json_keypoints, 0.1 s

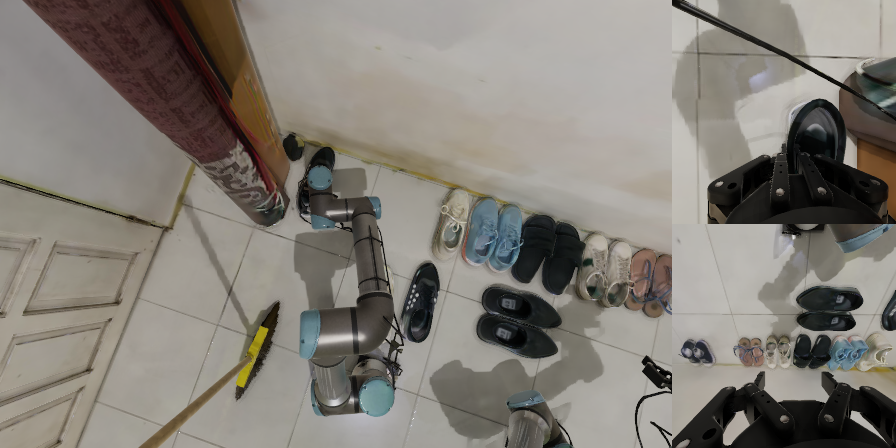R 373 -360 423, 49 -1 -87, -1 100 -2, 88. L 583 698 58, 0 5 -100, 0 100 5, 14. Camera 303 536 1481, 14 5 -99, 32 -95 0
{"right": {"points": [313.8, -358.7, 527.5, 373.2, -413.4, 423.7, 372.0, -305.8, 422.1]}, "left": {"points": [582.6, 692.7, 178.3, 582.7, 715.2, 59.2, 582.7, 681.7, 57.6]}}

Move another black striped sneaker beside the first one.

{"left": {"points": [581.6, 692.0, 181.1, 581.6, 707.6, 61.7, 581.6, 687.6, 60.8]}}
